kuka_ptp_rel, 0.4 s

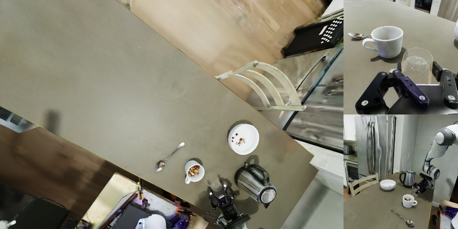R joints -9 28 -39 -139 76 89 14, 393 -117 60, 47 81 -35, 87 -50 0, 61. Camera 576 465 771, -1 -24 -97, 57 -80 19

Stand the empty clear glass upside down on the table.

PTP_REL {A1 -0.23, A2 0.10, A3 0.23, A4 0.06, A5 0.01, A6 0.07, A7 -0.07}
GRIP(21.2)
